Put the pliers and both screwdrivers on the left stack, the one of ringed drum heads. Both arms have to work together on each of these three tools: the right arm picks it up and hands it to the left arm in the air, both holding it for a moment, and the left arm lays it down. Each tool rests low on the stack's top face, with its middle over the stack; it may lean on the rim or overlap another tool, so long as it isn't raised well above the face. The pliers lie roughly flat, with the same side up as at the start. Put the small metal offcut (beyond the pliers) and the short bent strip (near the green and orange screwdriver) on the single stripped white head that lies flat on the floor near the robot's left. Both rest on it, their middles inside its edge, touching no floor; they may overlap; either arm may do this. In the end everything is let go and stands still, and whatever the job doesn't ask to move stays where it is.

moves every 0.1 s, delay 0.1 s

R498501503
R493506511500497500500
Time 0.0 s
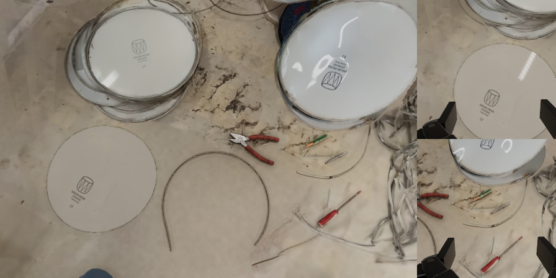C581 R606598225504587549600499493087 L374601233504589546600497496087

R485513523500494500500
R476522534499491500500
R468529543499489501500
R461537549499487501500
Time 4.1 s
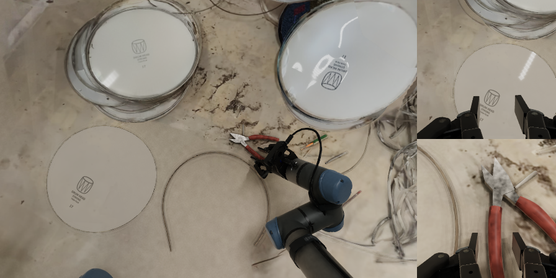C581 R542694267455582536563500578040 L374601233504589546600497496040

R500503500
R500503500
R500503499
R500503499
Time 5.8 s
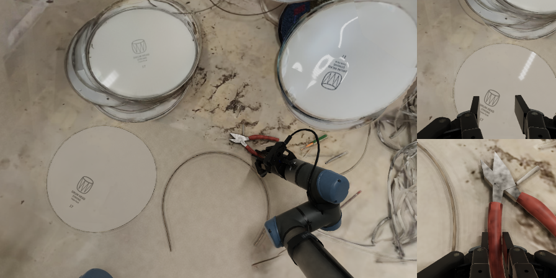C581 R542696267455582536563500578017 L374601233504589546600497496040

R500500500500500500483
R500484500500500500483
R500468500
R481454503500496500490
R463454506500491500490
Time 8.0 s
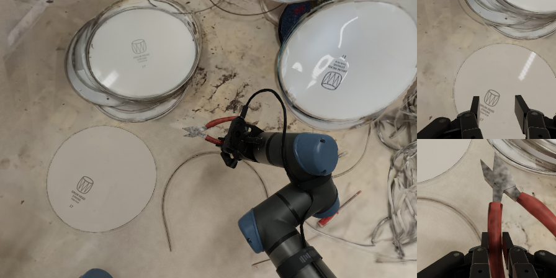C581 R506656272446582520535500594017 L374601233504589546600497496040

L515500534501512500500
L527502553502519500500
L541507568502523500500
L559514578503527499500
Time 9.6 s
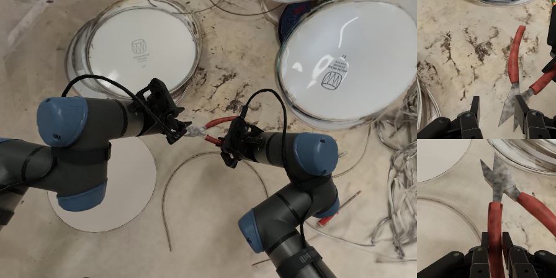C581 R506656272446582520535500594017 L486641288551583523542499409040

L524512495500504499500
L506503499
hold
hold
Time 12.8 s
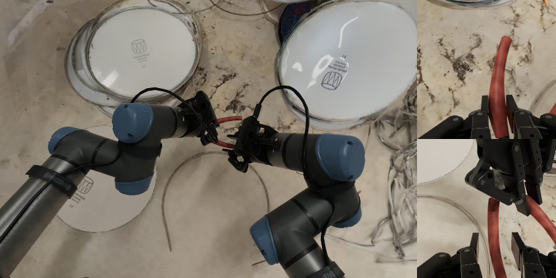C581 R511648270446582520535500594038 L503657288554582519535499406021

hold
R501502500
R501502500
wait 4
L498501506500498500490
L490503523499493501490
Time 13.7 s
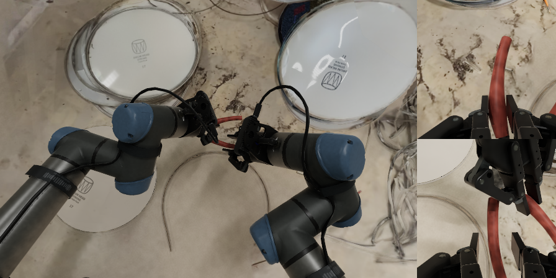C581 R511648270446582520535500594038 L503657289554582520535500406021

L478507548499484502490
L465511571498476503490
L453514586498469504490
L443515595498465503490
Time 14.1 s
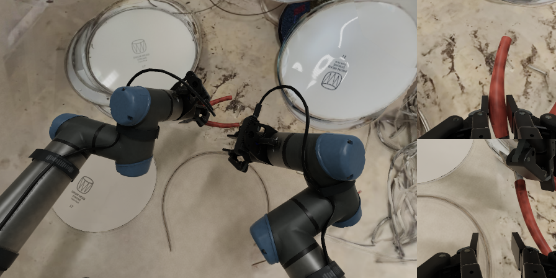C581 R511648270446582520535500594038 L495660307546584530554500416021

L434517597499461502490
L428517595501460500490
L425516587502461499490
L427514576503465499490
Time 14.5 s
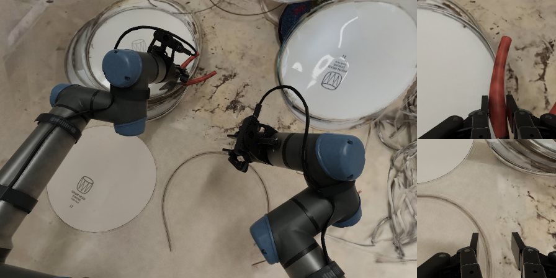C581 R511648270446582520535500594038 L471665343525585547587501451021

L435513562503470498490
L449511545503477498490
L467507527502485499490
L485503512500493500490
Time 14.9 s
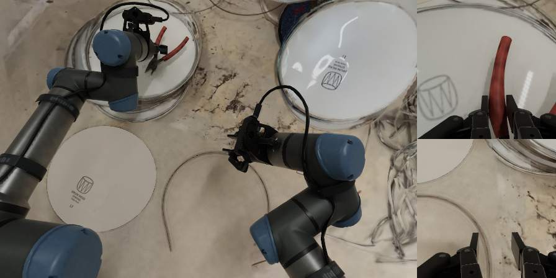C581 R511648270446582520535500594038 L450669365508582556599500485021

L496501503
hold
L499502499
L499502499
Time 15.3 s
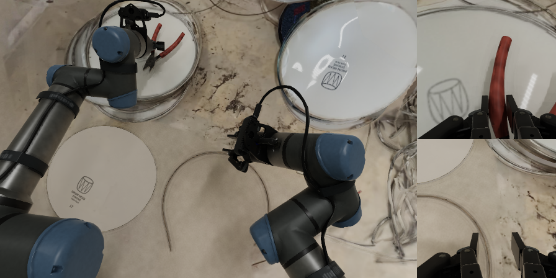C581 R511648270446582520535500594038 L448669367506582557599500489021

L499502499
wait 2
R501501501
R505504503498503500500
R510507506495508499500
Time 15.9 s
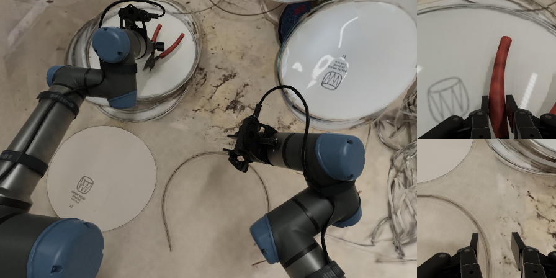C581 R512648270446582520535500594038 L447670366506582556599500489021

R517511509492513499500
R523513512491517498500
R529517514489521498500
R533519515488524498500
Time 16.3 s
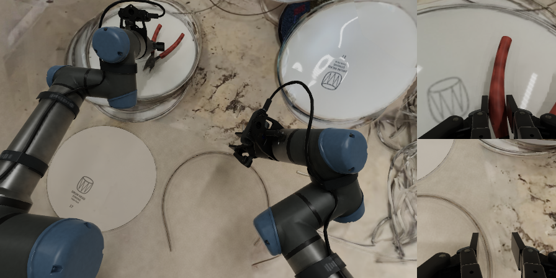C581 R518653273451585520550509586038 L447670366506582556599500489021

R538522516487527498500
R542523516486530498500
R546524515485533497500
R550525514485534497500
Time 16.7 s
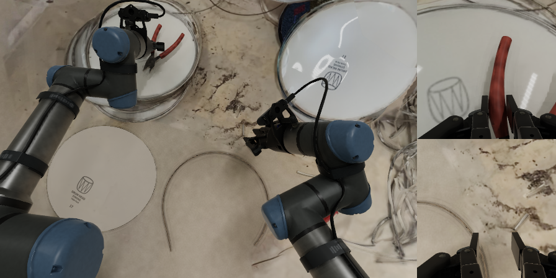C581 R533661278461590520577520560038 L447670366506582556599500489021

R552526512485536497500
R554527511485537497500
R555527509486538497500
R556526507487538497500
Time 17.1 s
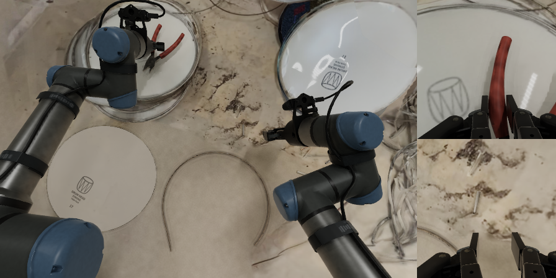C581 R552671282473595517596525515038 L447670366506582556599500489021

R556525504488538496500
R555524502488538496500
R554523500489537496500
R551522498491535496500
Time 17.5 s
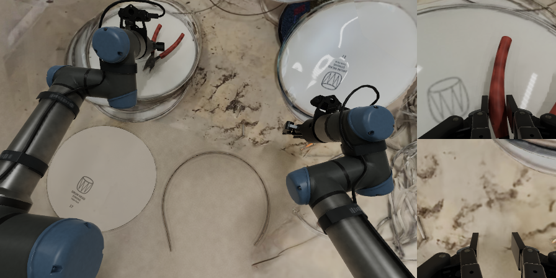C581 R573681283485598512592519465038 L447670366506582556599500489021

R548520496492533495500
R544518495493530495500
R541516494493528496500
R536513495494524496500
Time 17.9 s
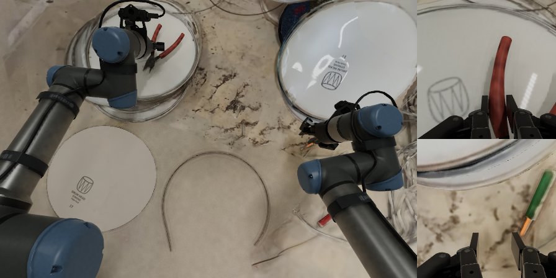C581 R590688281494600506570508429038 L447670366506582556599500489021

R531511495495521497500
R524509496497517497500
R518506497498512498500
R511503498499507498500
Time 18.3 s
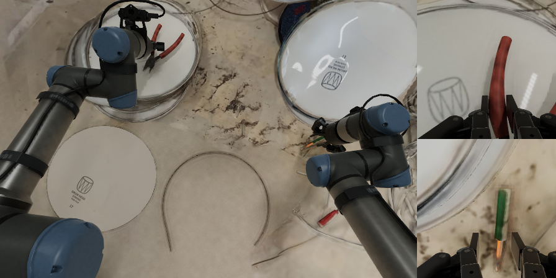C581 R601692278499600501550501413038 L447670366506582556599500489021

R505501499499503499500
hold
hold
hold
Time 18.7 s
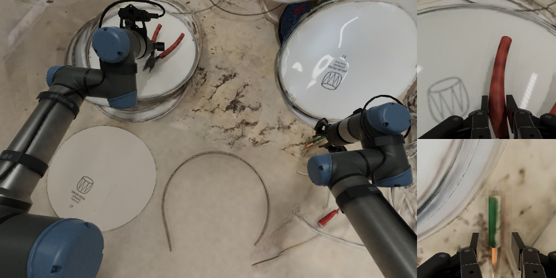C581 R603693278500600499546499411038 L447670366506582556599500489021

hold
R500501501 L500501500
R500502501 L500502500
R500503500 L500503500
R500503499 L500503500
R500503499 L500504500
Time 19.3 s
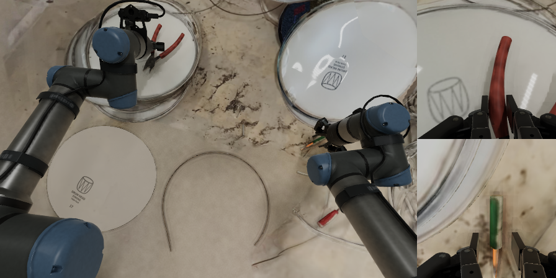C581 R603693278500600500546500411038 L447670366506582557599500489021

R500503499 L500505500
R500503499 L500506500
R500503499 L500506500
R499504499 L500506500
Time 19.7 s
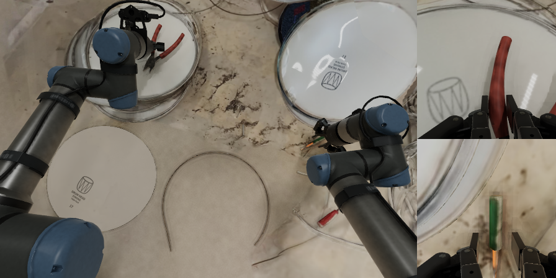C581 R603694278500600500546500411038 L447670366506582557599500489021

R499504499 L500506500
R500503499 L500506500
R500502499 L500506500
R500502499 L500506500
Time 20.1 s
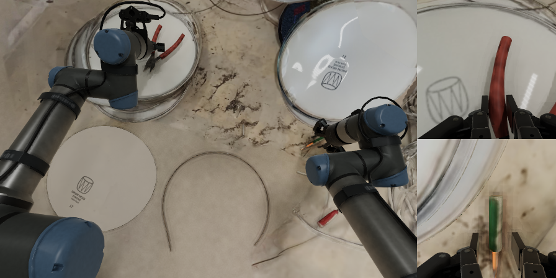C581 R603695278500600500546500411038 L447671367506582557599500489021

R500503499 L500506500
R500504499 L500505500
R500504499 L500505500
R500504500 L500505499
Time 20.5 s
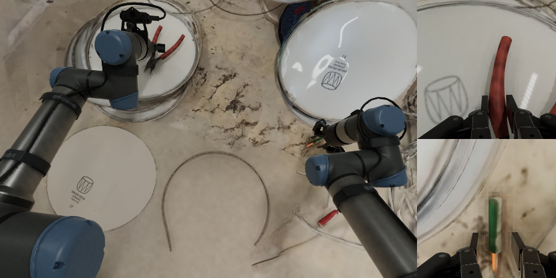C581 R603696278500600500546500411038 L447672367506582557599500489021

R499503500 L500505499
R500503500 L500504500
R500503500 L500503500
R500504499 L500504500
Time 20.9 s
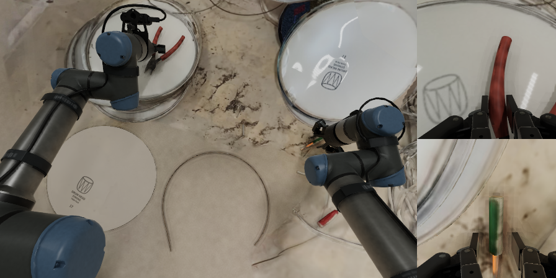C581 R603697278500600500546500411038 L447673366506582557599500489021

R500503499 L500503500
R500503499 L500504500
R500502500 L500504500
R500502499 L500503500
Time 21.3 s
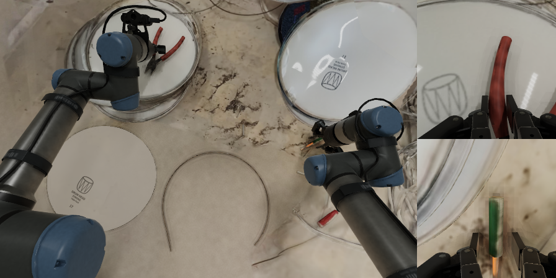C581 R603698278500600500546500411038 L447674366506582557599500489021

R500501499
hold
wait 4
R499500500500500500462 L500500500501500500525
R499499500500500500462 L500500500501500500525
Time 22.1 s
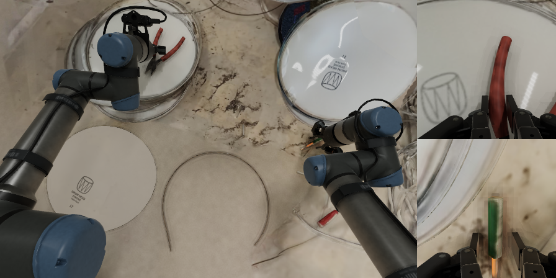C581 R603698277500600500546500411038 L447675366506582556599500489021

R499499500500500500463 L500500500500500500525
R500500500500500500479 L500499500499500500516
R500499500500500500485
R500499500500500500485
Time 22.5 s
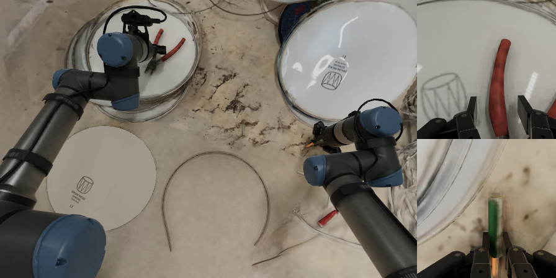C581 R603698277500600499546500411015 L447675366506582556599500489046

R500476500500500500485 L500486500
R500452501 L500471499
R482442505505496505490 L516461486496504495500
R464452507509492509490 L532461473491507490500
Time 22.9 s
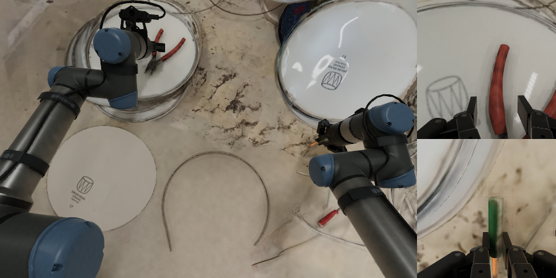C581 R602688278499600500546500411011 L448669366507583556599499489046

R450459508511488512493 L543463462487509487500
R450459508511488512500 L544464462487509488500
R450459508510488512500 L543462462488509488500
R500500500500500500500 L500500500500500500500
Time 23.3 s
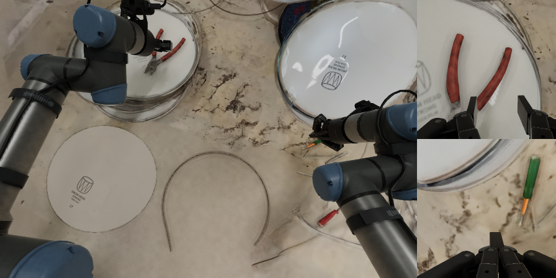C581 R585672281485598512556519420000 L462656353525588541596482480046

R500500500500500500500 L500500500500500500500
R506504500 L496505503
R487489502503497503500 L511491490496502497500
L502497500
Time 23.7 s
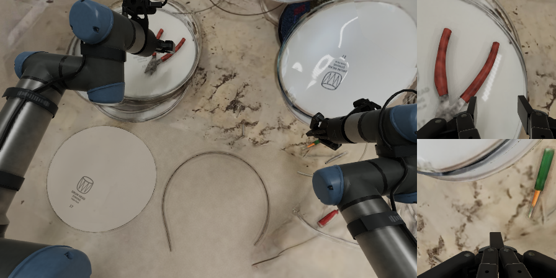C581 R583670281483598513557521421000 L463656351527588539596480479046

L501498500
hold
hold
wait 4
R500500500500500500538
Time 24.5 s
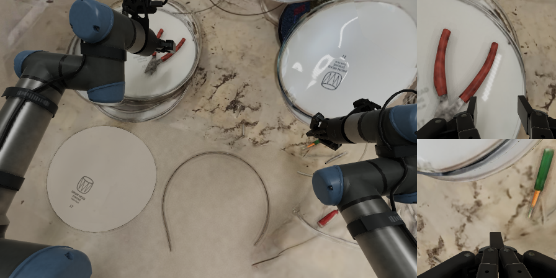C581 R583670281483598514558521421000 L464655351526588539596480479046

R500500500500500501538
R500500500500500501537
R500500500500500500523
R500500500500500500511
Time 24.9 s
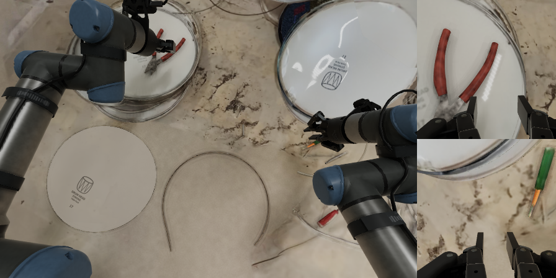C581 R583670281482597513557521421033 L464655351526588539596480479046

hold
hold
hold
hold
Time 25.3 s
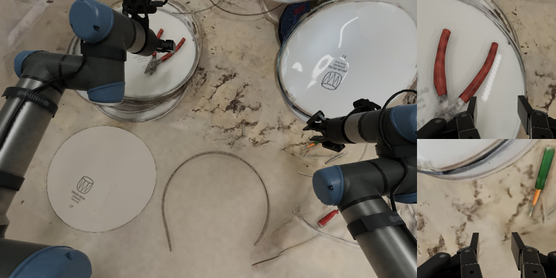C581 R583670281482597513557521421038 L464655351526588539596480479046

R522525499495506495500
R562568492487517486500
R577585487484521482500
R550554489490513488500
R514517496497503497500
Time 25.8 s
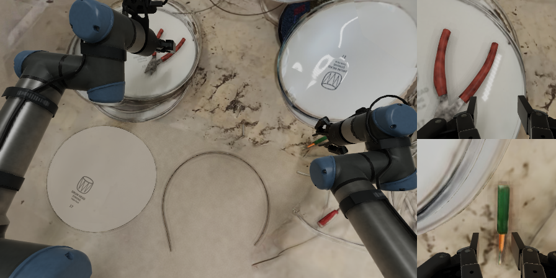C581 R602691278498600502544502410038 L464655351526588539596480479046

hold
hold
hold
hold
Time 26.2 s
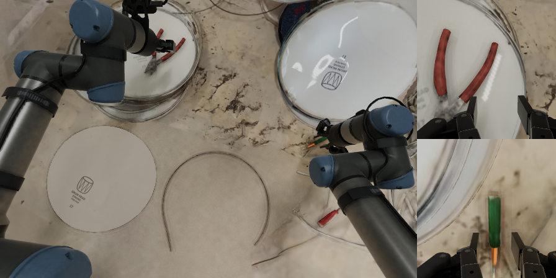C581 R604693277500600500543501410038 L464655351526588539596480479046

R500501500
R500502500
R499503499
R499503499
R499503499
R499503499
R498503499499499500500
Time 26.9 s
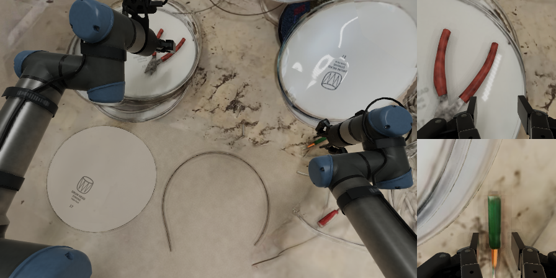C581 R604694277500600500543501410038 L464655351526588539596480479046

R498504499
R498504499
R498503500
R498502500
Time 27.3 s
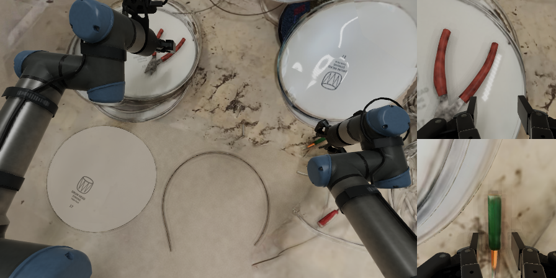C581 R603695277500600500544500410038 L464655351526588539596480479046

R499502500
R499503499
R499503499
R499504499
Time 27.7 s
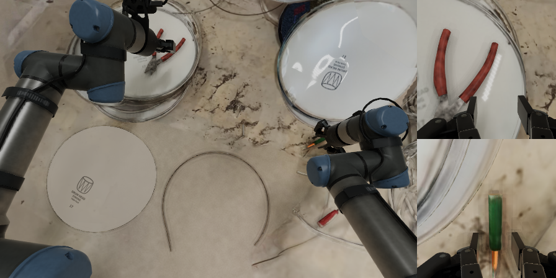C581 R603696277500600500544500410038 L464655351526588539596480479046

R499503500
R500504500
R500503500
R500503500
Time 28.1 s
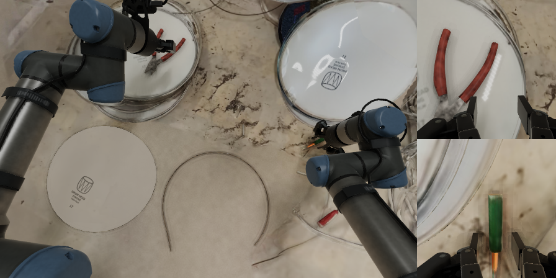C581 R603697277500600500544500410038 L464655351526588539596480479046

R500503499
R500504499
R500504499
R500503500
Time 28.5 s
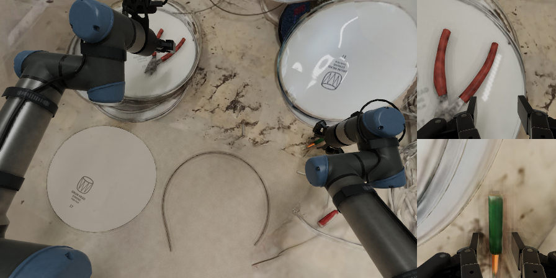C581 R603698277500600500544500410038 L464655351526588539596480479046

R500502500
R500501500
R500501500
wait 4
R500500499500499500462
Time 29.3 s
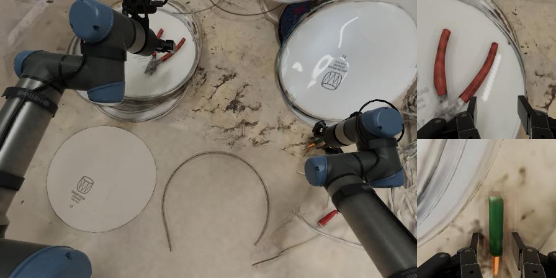C581 R603698277499600500544500410038 L464655351526588539596480479046

R500500499500499500462
R500500500500500500463
R500499500500500500479
R499498501501500500485
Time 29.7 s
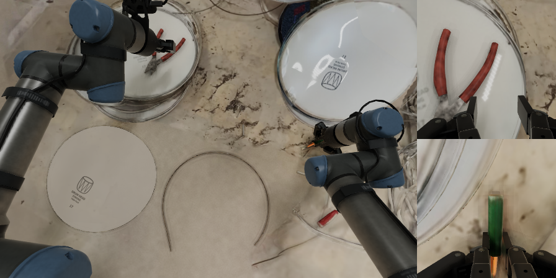C581 R603698277499600499545500411015 L464655351526588539596480479046

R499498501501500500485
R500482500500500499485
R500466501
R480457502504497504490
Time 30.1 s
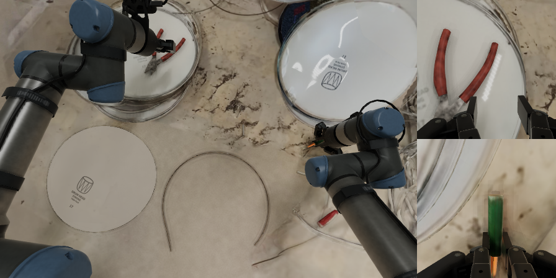C581 R603696277500600499545499411015 L464655351526588539596480479046

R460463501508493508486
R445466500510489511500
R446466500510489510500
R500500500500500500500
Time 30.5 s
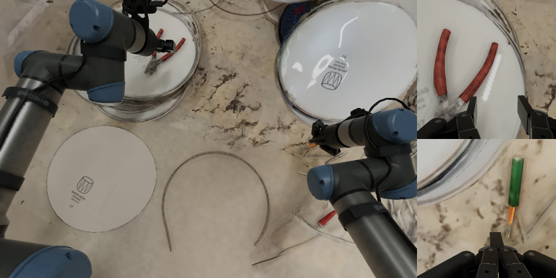C581 R589682277490599508552512415000 L464655351526588539596480479046

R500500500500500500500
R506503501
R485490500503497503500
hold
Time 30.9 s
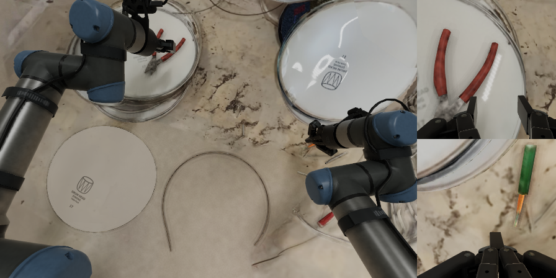C581 R587681277488599509553514416000 L464655351526588539596480479046

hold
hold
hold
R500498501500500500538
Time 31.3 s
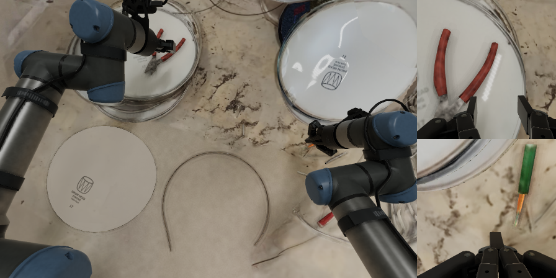C581 R587681277488599509553514416000 L464655351526588539596480479046

R500498501500500500538
R500499500500500500537
R500500500500500500524
R500500500500500500510
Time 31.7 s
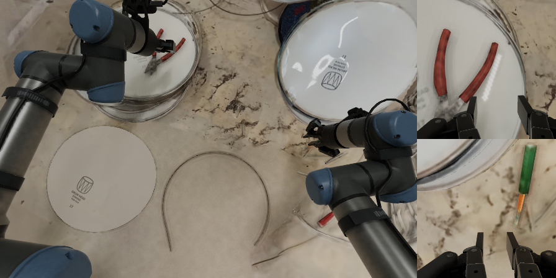C581 R587681277488599509553514416032 L464655351526588539596480479046

hold
hold
R518513502497504497500
R551537502492511490500
R565546500489514488500
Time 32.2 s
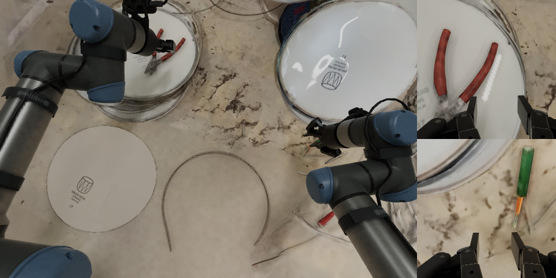C581 R591683277491599507551511415038 L464655351526588539596480479046

R543531498493509492500
R513509499498502498500
hold
hold
